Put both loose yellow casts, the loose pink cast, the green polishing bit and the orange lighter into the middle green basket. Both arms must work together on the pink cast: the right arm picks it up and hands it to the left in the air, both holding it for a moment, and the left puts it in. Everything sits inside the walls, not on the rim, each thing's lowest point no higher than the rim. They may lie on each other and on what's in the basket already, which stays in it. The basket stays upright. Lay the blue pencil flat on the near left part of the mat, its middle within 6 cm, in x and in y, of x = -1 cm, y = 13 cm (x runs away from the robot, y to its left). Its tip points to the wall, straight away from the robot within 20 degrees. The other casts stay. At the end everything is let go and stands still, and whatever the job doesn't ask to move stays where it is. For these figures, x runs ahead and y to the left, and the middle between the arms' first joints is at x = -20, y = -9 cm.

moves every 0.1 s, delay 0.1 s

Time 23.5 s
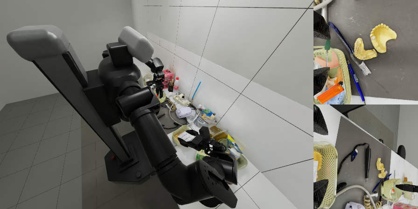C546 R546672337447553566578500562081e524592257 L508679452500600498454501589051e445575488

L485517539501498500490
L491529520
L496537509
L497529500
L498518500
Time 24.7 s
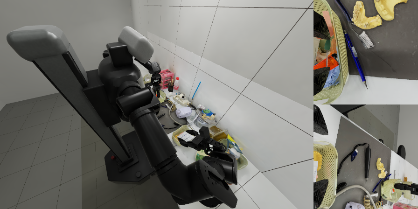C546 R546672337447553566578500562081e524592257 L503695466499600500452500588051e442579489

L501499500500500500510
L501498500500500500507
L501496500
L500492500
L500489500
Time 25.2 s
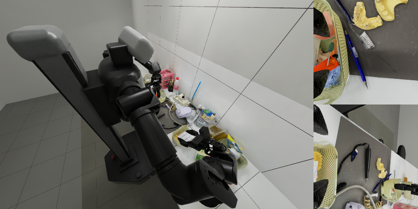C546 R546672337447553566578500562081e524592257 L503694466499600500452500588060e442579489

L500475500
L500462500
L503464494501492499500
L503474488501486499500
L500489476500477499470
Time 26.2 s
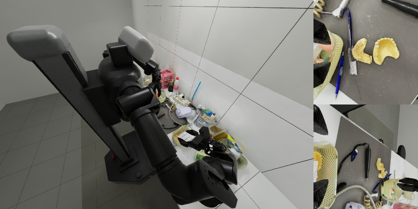C546 R546672337447553566578500562081e524592257 L503680452500600500414500551031e435578490

L497509471499477501500
L499515470500467501500
L498511473499479500500
L498520482499485500500
L500533490500479500500
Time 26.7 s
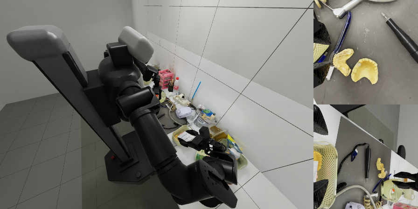C546 R546672337447553566578500562081e524592257 L504685441500600500400500504031e445587487

L497531490499485501500
L497520494499493501500
L500509499500496500500
L500503499
hold
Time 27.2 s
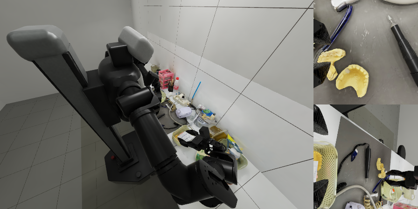C546 R546672337447553566578500562081e524592257 L503696438500600500401500485031e448597483

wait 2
L499509500
L499517500
L498519500
L498517500
L498510500499500501470
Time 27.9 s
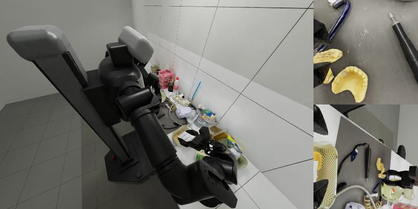C546 R546672337447553566578500562081e524592257 L504701439500600500401500485031e448599482

L498504499499500501470
L500501500500500500479
L499501500500500500482
L499501500500500500482
L500501500500500500482
L500494500
L499486501
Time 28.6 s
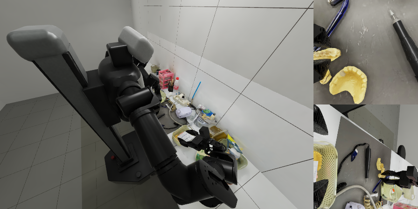C546 R546672337447553566578500562081e524592257 L503703438500600499401500485018e448600481

L499481501500500500484
L501480501501500500488
L501487500500500500488
L501495500500500500488
hold
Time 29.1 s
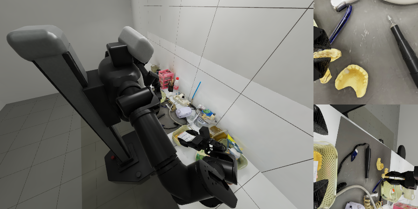C546 R546672337447553566578500562081e524592257 L503696438500600500401500485013e448597483

hold
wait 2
L500493500
L500487500
L501472500
L501459502
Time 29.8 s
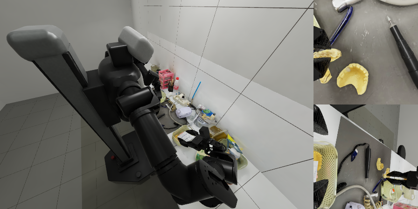C546 R546672337447553566578500562081e524592257 L503692438499600500401499485013e447595484

L505455512
L505458522
L507472541
L509485555
L507495565
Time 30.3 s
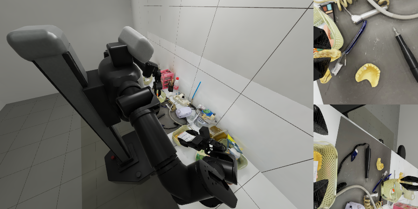C546 R546672337447553566578500562081e524592257 L505675449499600499401499486013e441584488

L506500565
L504512552
L503522538
L500532519
L498537508
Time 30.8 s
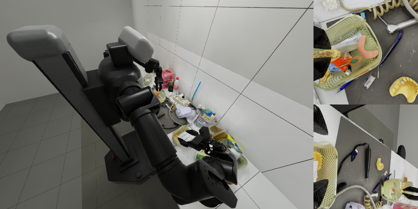C546 R546672337447553566578500562081e524592257 L508678472500600500401500485013e432581490

L497529500
L497519499
L500508500
L499503500
hold
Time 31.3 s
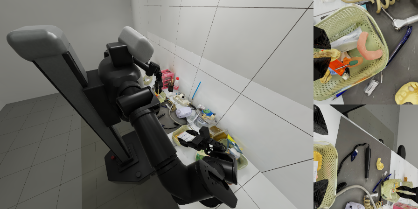C546 R546672337447553566578500562081e524592257 L508689474499600500401499484013e434585489

hold
L499501500500501499514
L499501500500501499512
L498499500500500500510
L500498500
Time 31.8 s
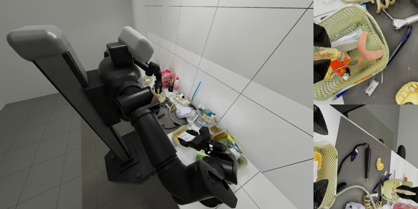C546 R546672337447553566578500562081e524592257 L508689474500600500401500485022e434584489

L500492500
L500487501
L500474499500503500500
L500464497500505500500
L500472490500514498500
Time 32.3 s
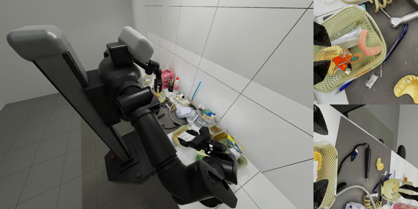C546 R546672337447553566578500562081e524592257 L506682473498600499401498487024e432582490

L496485484500523498500
L487498474500534500508
L486503469500541500508
L483505466500544500506
L484505466500545500500
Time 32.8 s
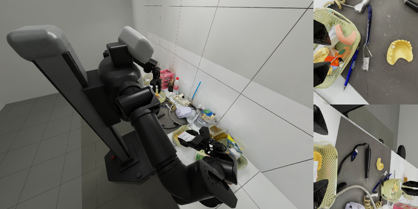C546 R546672337447553566578500562081e524592257 L503678461500600500410500543030e429579490

L484505464499545500500
L486504464499545500500
L485504465500546500500
L486504464500546500500
L487510466500546500500
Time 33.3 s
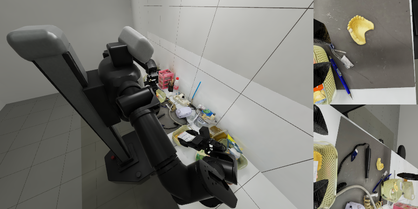C546 R546672337447553566578500562081e524592257 L494680444500600500472500596031e437578490

L488516470500546500500
L491526479500540501500e538504489
L494534487500535501500e534508488
L495528495500524501500
L495520497500514502500
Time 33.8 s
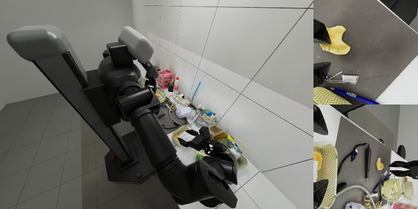C546 R546672337447553566578500562081e524592257 L491692433501600500543499590031e453580485

L497510500500506501500
L498503499
hold
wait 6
L499509499
L499518499
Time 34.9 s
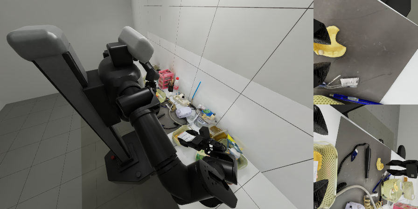C546 R546672337447553566578500562081e524592257 L490695433500600500551500586031e456582484

L498520498
L499517499
L500509499500500500469
L500503499500500500469
L501501500500500500478
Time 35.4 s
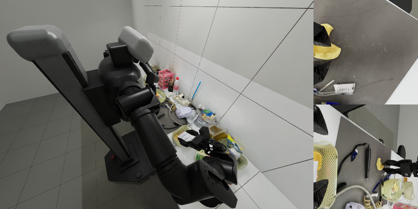C546 R546672337447553566578500562081e524592257 L489703432499600500551501586022e457586483

L501501500500500500480
L502501500500500499480
L502501500500500499481
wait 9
L501494500
L501486500
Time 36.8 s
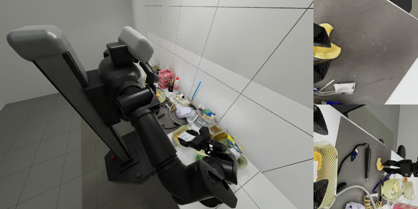C546 R546672337447553566578500562081e524592257 L489702432500600500551501586019e457586483

L502481500500500500484
L504480501501500499486
L504488501501500499486
L503496501500501499486
L502499501
